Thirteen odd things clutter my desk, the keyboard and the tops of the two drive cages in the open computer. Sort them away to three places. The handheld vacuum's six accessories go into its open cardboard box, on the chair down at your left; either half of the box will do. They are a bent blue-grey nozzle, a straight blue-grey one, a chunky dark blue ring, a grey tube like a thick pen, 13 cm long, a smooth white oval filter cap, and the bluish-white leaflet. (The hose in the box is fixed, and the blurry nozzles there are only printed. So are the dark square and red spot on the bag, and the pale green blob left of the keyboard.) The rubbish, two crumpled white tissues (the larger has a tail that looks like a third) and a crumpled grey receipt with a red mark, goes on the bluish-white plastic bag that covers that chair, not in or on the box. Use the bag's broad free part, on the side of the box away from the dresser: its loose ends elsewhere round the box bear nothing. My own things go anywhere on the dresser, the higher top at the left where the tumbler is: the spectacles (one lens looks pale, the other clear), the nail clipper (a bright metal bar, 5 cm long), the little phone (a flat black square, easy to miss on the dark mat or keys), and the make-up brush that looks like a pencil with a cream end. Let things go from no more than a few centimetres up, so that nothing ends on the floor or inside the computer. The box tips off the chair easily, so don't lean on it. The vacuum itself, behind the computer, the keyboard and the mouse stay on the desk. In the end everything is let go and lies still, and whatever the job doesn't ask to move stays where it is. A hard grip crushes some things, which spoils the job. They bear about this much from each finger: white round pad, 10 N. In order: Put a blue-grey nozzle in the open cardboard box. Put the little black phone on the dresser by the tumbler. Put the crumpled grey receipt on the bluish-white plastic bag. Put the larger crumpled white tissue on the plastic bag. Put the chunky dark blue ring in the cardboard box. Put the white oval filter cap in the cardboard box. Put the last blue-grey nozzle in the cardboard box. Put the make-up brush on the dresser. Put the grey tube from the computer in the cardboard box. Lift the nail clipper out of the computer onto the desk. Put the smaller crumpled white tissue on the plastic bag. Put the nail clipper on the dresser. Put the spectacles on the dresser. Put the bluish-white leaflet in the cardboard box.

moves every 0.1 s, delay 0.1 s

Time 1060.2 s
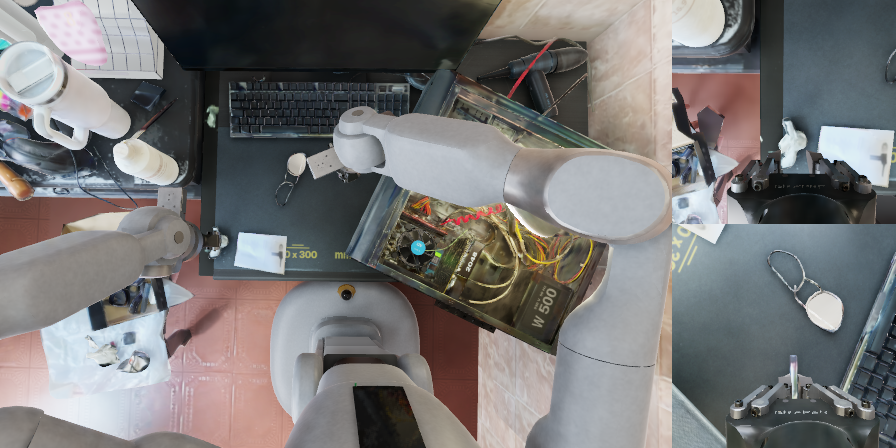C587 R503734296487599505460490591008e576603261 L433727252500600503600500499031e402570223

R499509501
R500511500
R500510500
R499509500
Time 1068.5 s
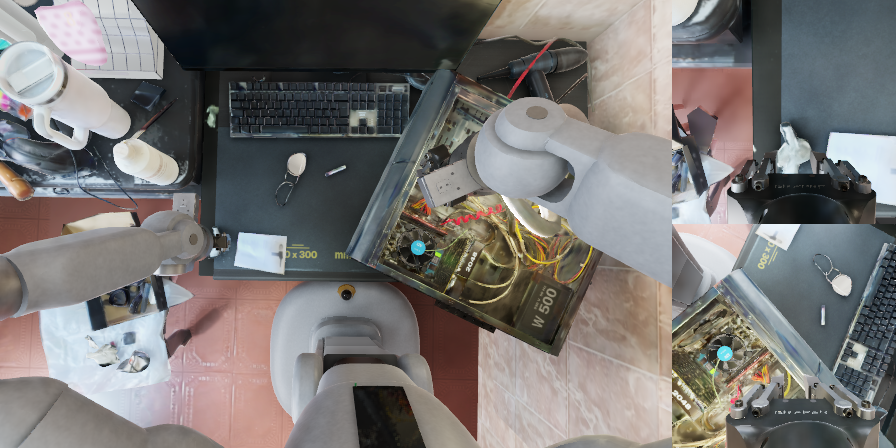C587 R539676278486599504459490591023e610556226 L433740252500600502600500498039e401582230

L484468485500501500490
L477490476
L473502470498501501490
L474503474
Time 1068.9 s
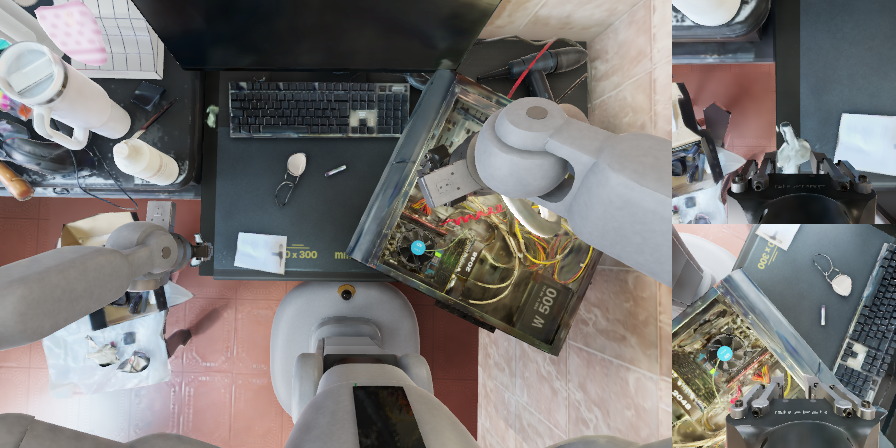C587 R539676278486599504459490591023e610556226 L425731246500600503600500497039e397573219

L474505475500501501490
L473505475
L474505474499501500490
L474506474
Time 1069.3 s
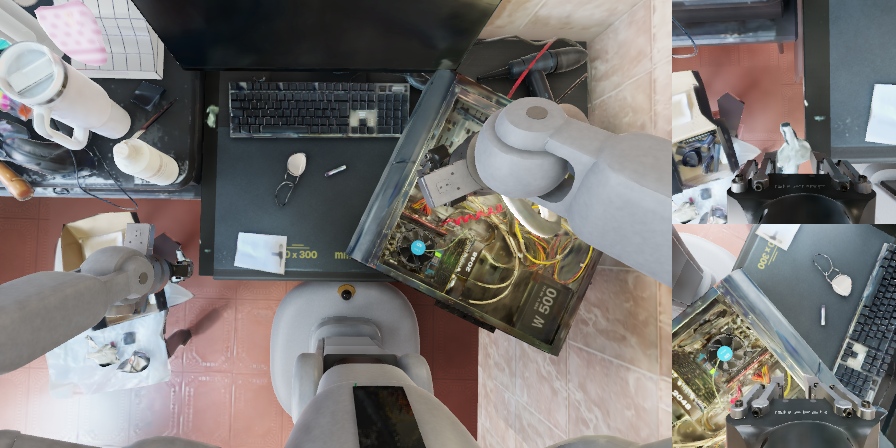C587 R539676278486599504459490591023e610556226 L415733236499600503600502494039e395571213

L473508475500501501490
L474509475
L475510474500501501490
L476511474
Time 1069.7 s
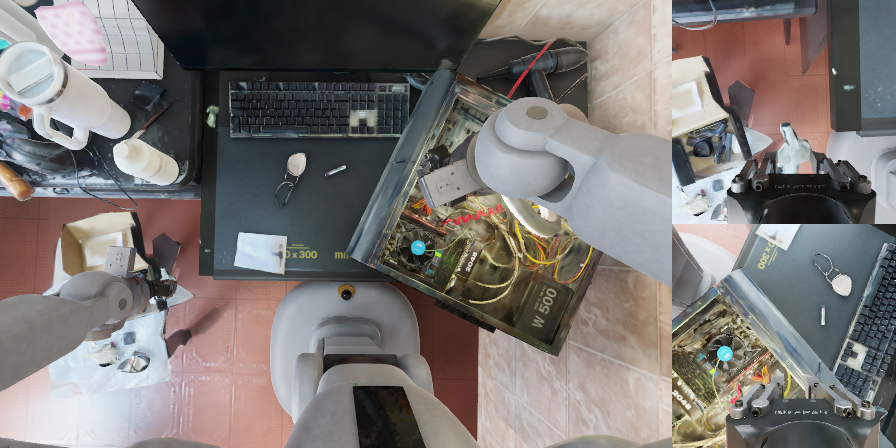C587 R539676278486599504459490591023e610556226 L404736227498600504600502492039e393572211

L477513473499501501490
L477514472
L478515472499501501490
L478516472
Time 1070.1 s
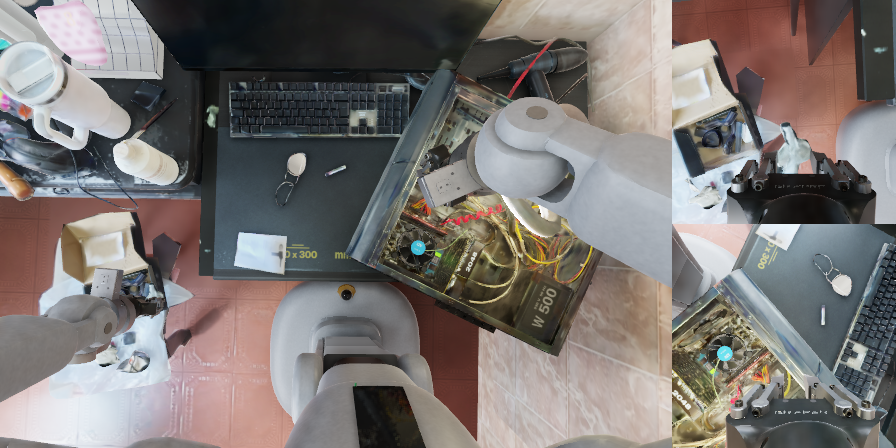C587 R539676278486599504459490591023e610556226 L396741217497600503599503489039e391575210

L479517472500501501490
L479517472
L480518471
L480518472499501501490
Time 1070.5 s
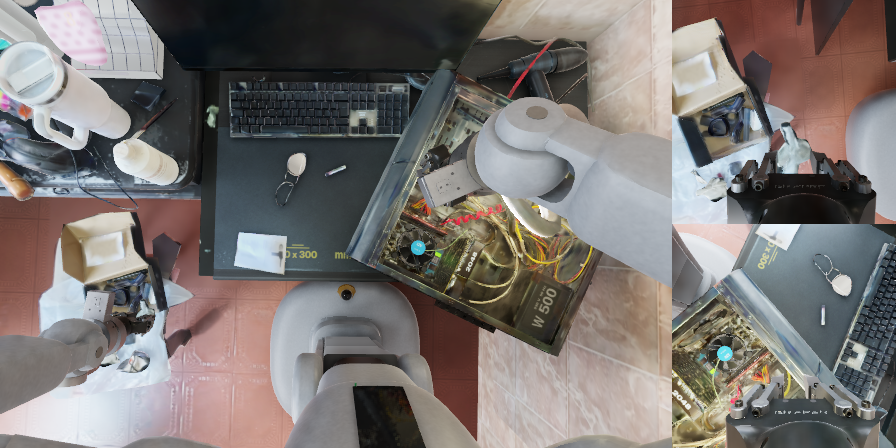C587 R539676278486599504459490591023e610556226 L388748206496600504599504487039e387581209

L481519473
L481519473500501501490
L480520473
L480520473499501501490
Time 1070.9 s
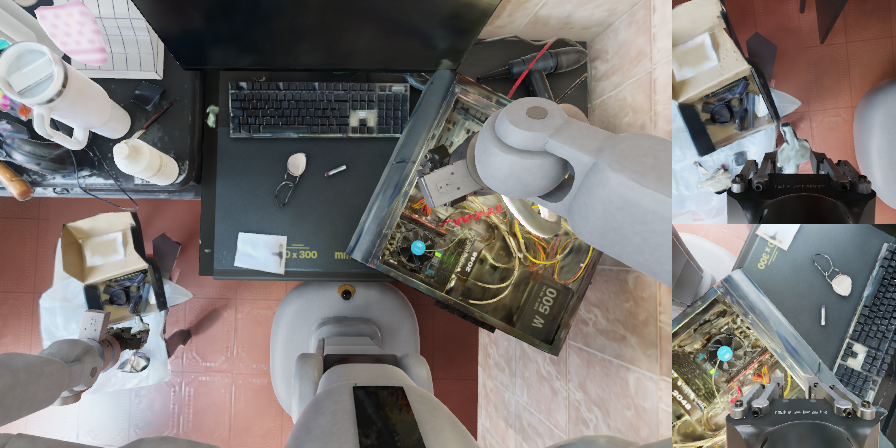C587 R539676278486599504459490591023e610556226 L381756196496600504599505485039e382590205

L480521476
L479522478500501501490
L479524480501501502490
L479524481500501502490
